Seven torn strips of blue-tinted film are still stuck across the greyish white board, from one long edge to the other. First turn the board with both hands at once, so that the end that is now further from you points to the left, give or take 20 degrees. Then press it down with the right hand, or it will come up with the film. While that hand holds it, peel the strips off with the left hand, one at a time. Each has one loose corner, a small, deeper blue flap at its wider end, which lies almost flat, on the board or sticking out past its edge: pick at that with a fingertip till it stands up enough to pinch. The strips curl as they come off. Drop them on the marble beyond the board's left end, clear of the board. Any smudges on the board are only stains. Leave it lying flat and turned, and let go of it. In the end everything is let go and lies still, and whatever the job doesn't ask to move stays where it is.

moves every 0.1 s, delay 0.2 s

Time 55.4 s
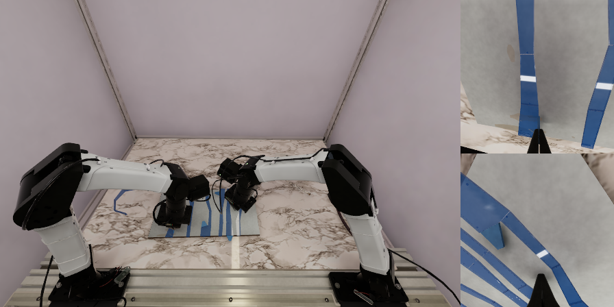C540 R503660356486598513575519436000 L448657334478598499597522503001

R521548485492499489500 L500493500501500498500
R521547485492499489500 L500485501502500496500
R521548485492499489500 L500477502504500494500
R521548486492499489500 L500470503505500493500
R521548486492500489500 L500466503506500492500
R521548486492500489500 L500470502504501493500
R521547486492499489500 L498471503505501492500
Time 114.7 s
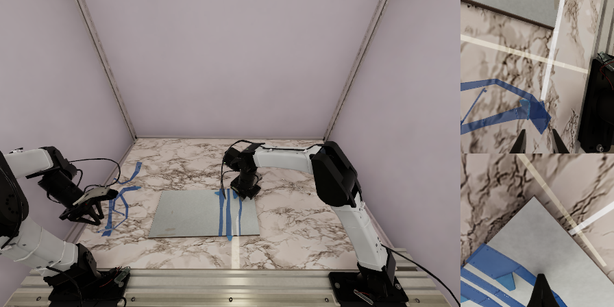C540 R511660367497600505576505435000 L390644331542590486522475406025

R512555489494500492500 L510483501502501502516
R512555489494500492500 L521467501504501504516
R512555489494499492500 L534468500506502506512
R512555489494499492500 L541475502508500507500
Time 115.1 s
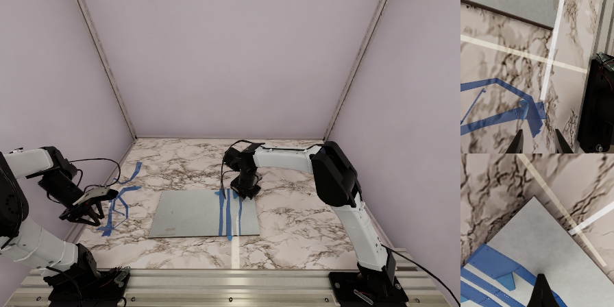C540 R511660367497600505576505435000 L391643331542590485521474406035

R512555489494499492500 L545488502506498505500
R512555489494499492500 L547497502505495504500
R512555489494500492500 L548502505505494503500
R512555489494500492500 L548502509507493503500
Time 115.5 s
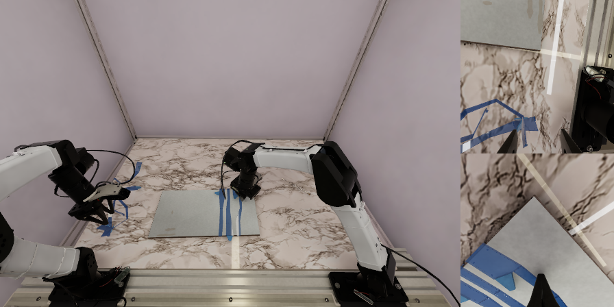C540 R511660367497600505576505435000 L404636329532594487514482403042

R512555489494500492500 L534500513507491501500
R512555489494499492500 L535501514508491501505
R512555489494499492500 L538501514509491502505
R512555489494499492500 L547502512510495503500
